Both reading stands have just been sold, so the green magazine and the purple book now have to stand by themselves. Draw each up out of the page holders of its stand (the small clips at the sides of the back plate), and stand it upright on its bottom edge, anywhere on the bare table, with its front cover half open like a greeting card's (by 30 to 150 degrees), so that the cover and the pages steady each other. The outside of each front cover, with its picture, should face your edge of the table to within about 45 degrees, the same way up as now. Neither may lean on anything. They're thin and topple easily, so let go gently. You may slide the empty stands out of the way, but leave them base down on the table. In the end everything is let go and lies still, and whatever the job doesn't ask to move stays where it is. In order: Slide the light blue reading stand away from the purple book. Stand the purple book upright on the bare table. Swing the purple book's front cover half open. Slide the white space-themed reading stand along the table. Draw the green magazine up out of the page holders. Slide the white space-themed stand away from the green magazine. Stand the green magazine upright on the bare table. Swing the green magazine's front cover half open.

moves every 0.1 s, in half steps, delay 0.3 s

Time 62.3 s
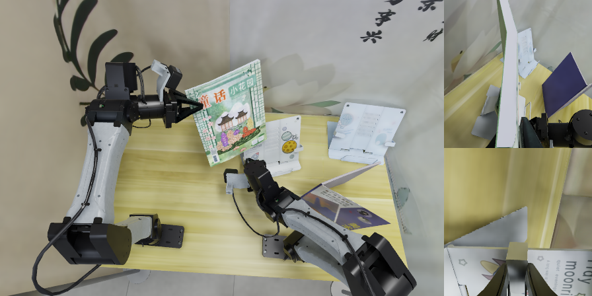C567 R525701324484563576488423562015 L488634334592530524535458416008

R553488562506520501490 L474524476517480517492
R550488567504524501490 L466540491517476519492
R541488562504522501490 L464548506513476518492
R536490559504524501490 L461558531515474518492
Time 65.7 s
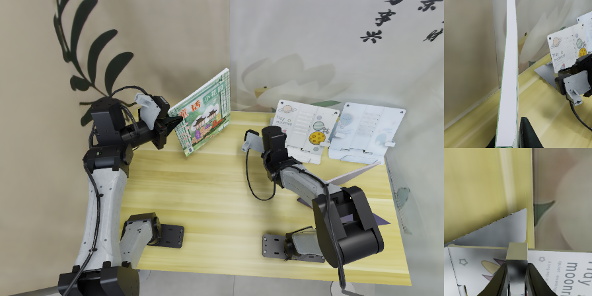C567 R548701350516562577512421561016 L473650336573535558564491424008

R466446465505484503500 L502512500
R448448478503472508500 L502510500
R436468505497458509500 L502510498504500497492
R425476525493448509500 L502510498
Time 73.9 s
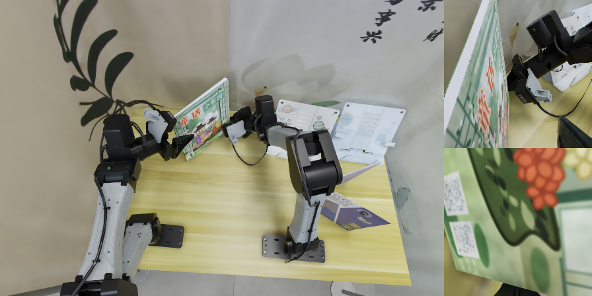C567 R507710369432557546472422556000 L476658331574534558564492423061

R499488468 L488498488
R504488463 L490498489
R505488459 L490498489
R509488454 L490498491
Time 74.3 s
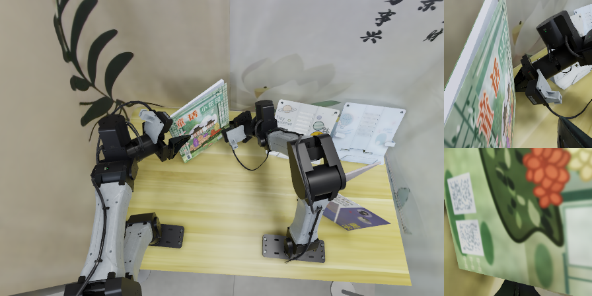C567 R507709364432557546472422556000 L473658330574534558564491424061

R508488452 L490500491
R509488446 L490500491
R511488443 L490502491
R511490433 L492502489
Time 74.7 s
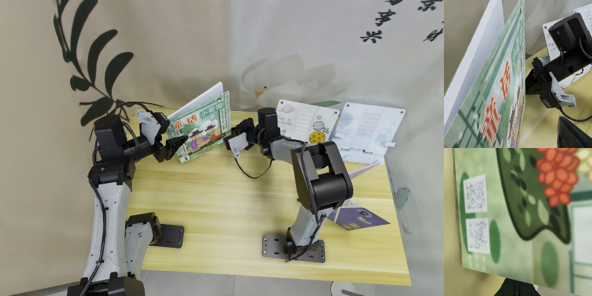C567 R509709356432557546472422556000 L472658330574534558564492424061

R508490428 L492502487
R505490420500502500500 L492502487
R501490421498508500500 L492500487
R499490435498510500500 L492500487
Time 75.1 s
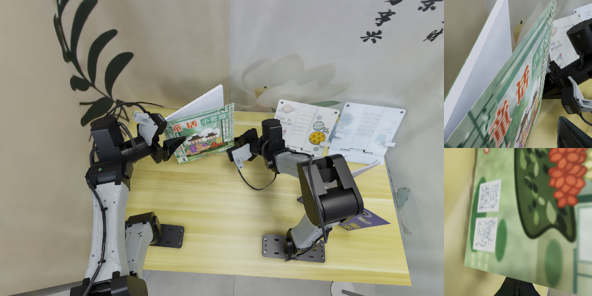C567 R511709345432557546472422556000 L470658329574534559564492424061

R500494437496514499500 L494500487
R500498437495520497500 L494502487
R499498443495518497500 L496500488
R498502439491522497500 L496500488
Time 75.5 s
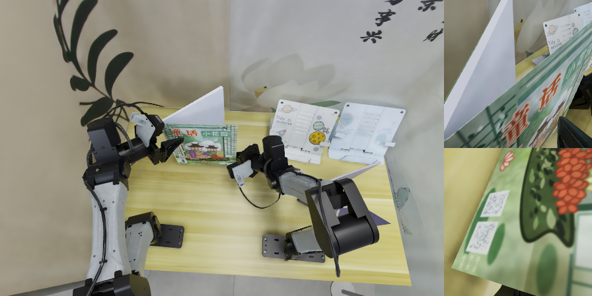C567 R511708331433558546472423557000 L469658328574534559564492424061

R498504439489524496500 L496500488
R501508455489520496500 L496500490
R520510485489528496500 L502500488
R538514508491536495500 L506500487
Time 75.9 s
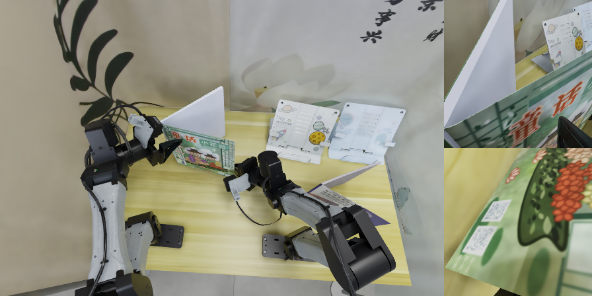C567 R509707319436560549474424560000 L468658327574534558564492424061

R556510507493542497500 L511500480
R567502503496544499500 L516502475
R551498504496532499500 L513508480493498497500
R549496502496524499500 L513516482491498495500
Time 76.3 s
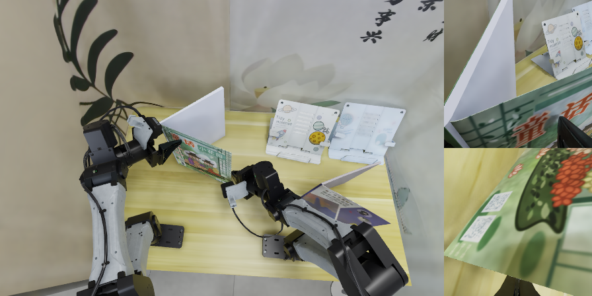C567 R511707314443562553480426565000 L468657326574534559564493424061

R547498500493518497500 L510526484487496496500
R548496496495516497500 L510528484487496496500
R534500496495510497500 L504524489488494498500
R529504493493506495500 L501524494488494498500
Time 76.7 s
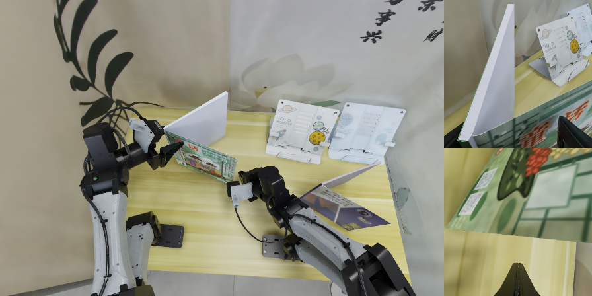C567 R517705314450561561490426566000 L470655323575531559563496422061

R525506494493504495500 L500524498488494498500
R521498494495502497500 L499526496488494498500
R515492495 L501524496490494500500
R513492496498500498500 L499524496490494500500
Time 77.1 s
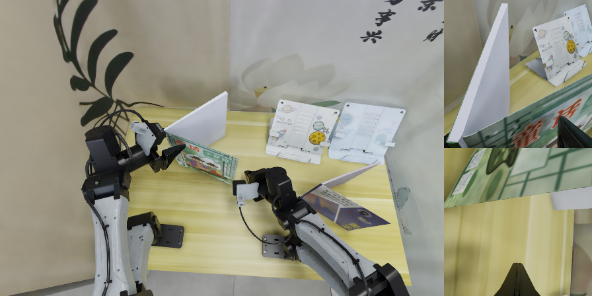C567 R523703314454562564494426567000 L471655322575531559563496422061

R508492499 L496520501492496499500
R502492500 L491518508492496499500
R500494502 L493518505492496499500
R499492504 L494514503494498499500
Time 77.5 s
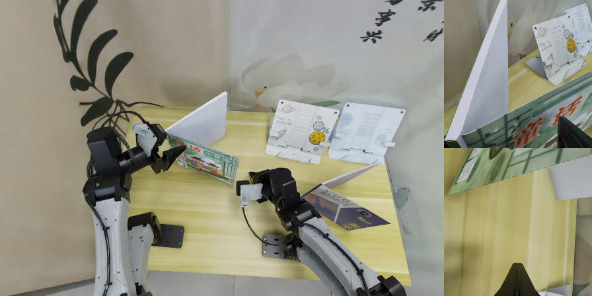C567 R526703313456563564495427568000 L471656321574532559563495423061

R499490506 L496512503
R499488506 L496510501
R499488506 L496510501
R497488507 L496510501
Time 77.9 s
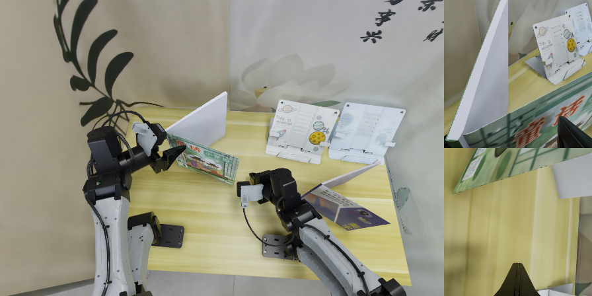C567 R526704312456564563494428569000 L471656322574533558563494423061

R497490507 L496510501
R499496504 L498510500
L500508498
L500506498
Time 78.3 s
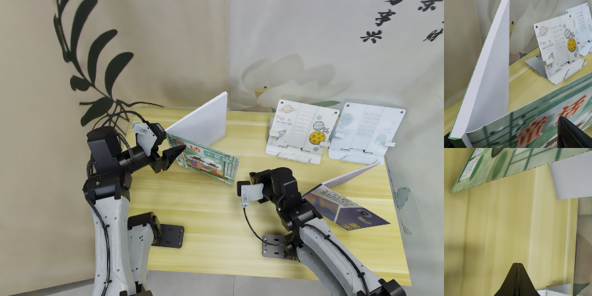C567 R526703312456564563494428569000 L471656322574533559564493423061

R498496502
R498496502
hold
hold
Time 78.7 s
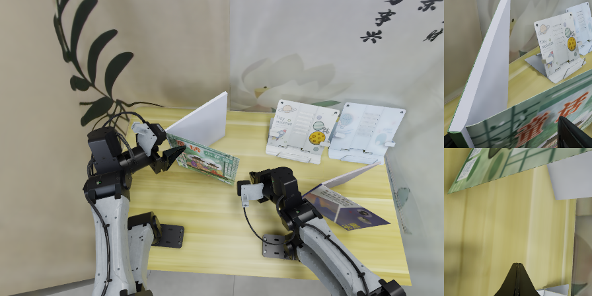C567 R526702313455563563494427568000 L471658322574533558564492424061

hold
R500498502500500500540 L491500495499500504500
R500498502500500500540 L484500488495500507500
R500498502500500500536 L470494479492502512500
R500500500500500500512 L467484473492504513500
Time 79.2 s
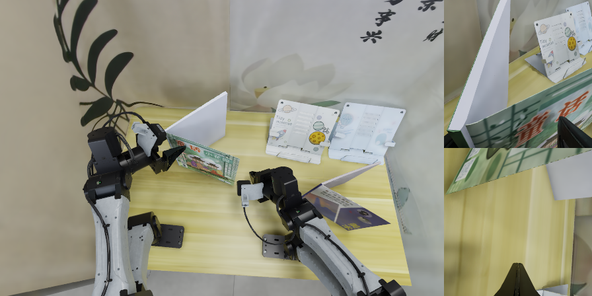C567 R526702313455563563494427568007 L471658322574534558564492424061

R500502498500500500506 L474482468492508513500
L488486462491512510500
L496488462493512505500
R502504500 L496484466495510505500
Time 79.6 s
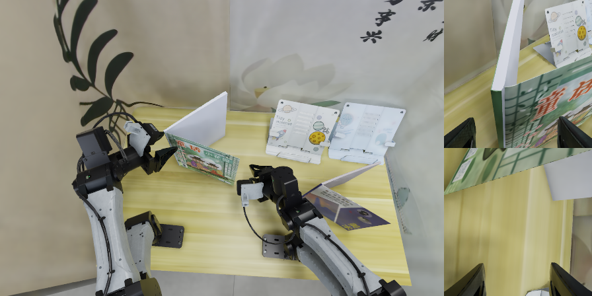C567 R526701313455563564494427568050 L464658321569542559568492427061

L497482472496508503500
L498480476496508503500
L496482478496506503500
L497482480497506505500
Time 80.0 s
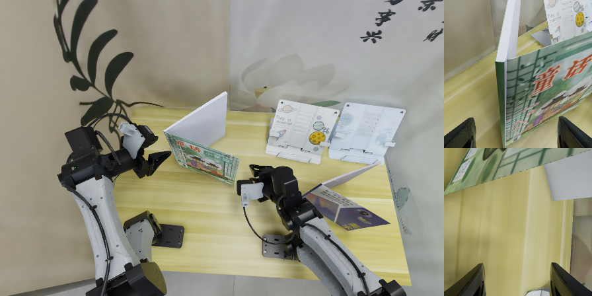C567 R526701313455563564494427568050 L460658317568548555566492426061

L497484482496504503500
L500488488
L502492489
R500504498 L505492493
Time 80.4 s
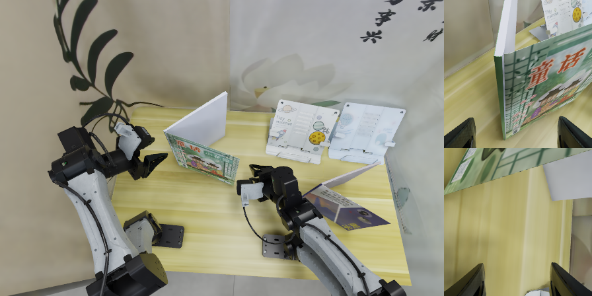C567 R526701313455563564494427568050 L459657315568550554565492424061

R500504498 L503492495
R500504498 L501490496
R499504496 L503490495
R499504496 L502492498
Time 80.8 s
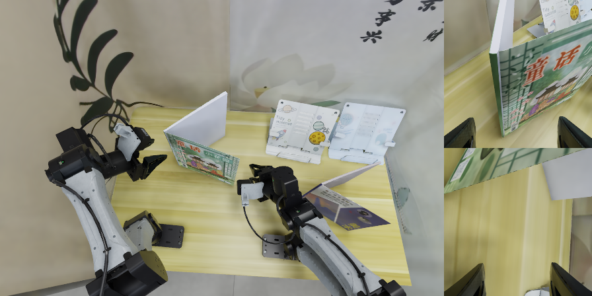C567 R526701313455562564494427568050 L458656314568551553564492424061

R499504496 L502496498
R502504498
R502504498
hold
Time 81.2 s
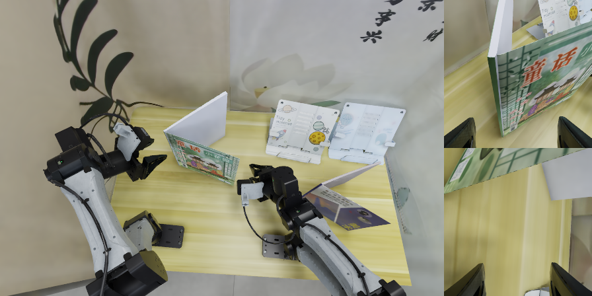C567 R526701313455562564494426568050 L459655314568551552564492424061

hold
hold
hold
hold
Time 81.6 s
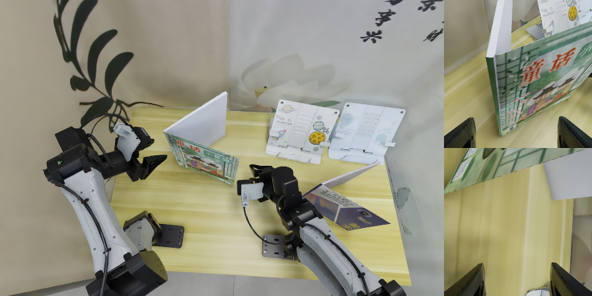C567 R526702313455563564494427568050 L459655314568551552564492424061

hold
hold
hold
hold
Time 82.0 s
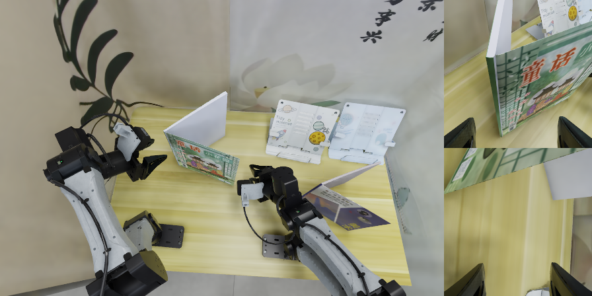C567 R526702313455563564494427568050 L459655314568551552564492424061

hold
hold
hold
hold
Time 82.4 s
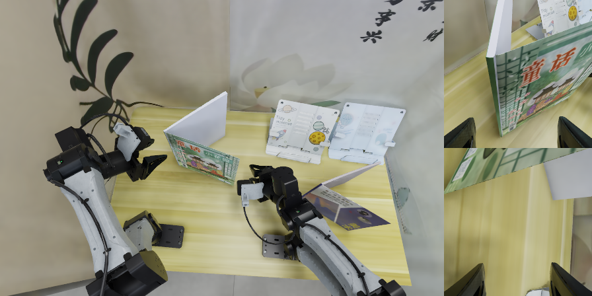C567 R526702313455563564494427568050 L459655314568551552564492424061

hold
hold
hold
hold
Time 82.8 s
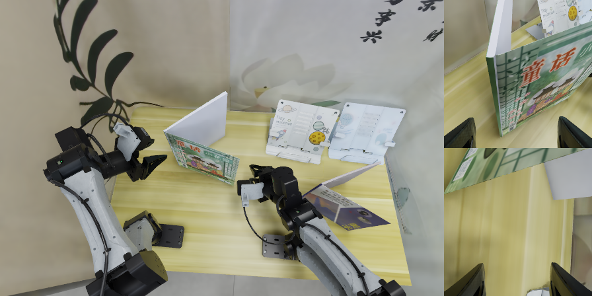C567 R526702313455563564494427568050 L459655314568551552564492424061

done
